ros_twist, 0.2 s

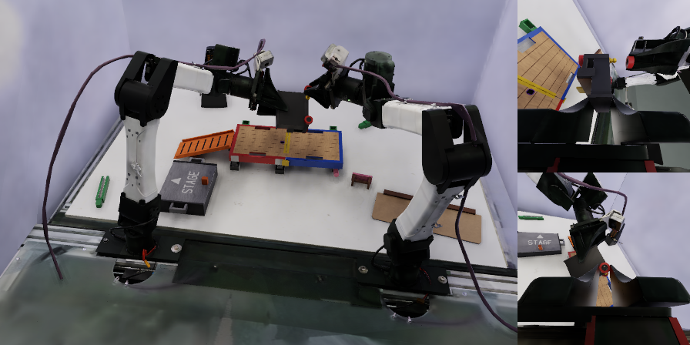R 344 -61 279, 45 89 -4, 82 -39 41, 21. L 342 7 215, 2 -98 -18, -50 -17 85, 29. Camera -714 -79 863, 77 11 -63, 14 -99 0

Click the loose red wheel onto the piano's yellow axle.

right_twist: {linear: {x: 0.001, y: 0.002, z: 0.004}, angular: {x: 0.00, y: -0.02, z: 0.00}}
right_gripper: {position: 0.006}
left_twist: {linear: {x: 0.000, y: 0.000, z: 0.000}, angular: {x: 0.00, y: 0.00, z: 0.00}}
left_gripper: {position: 0.014}
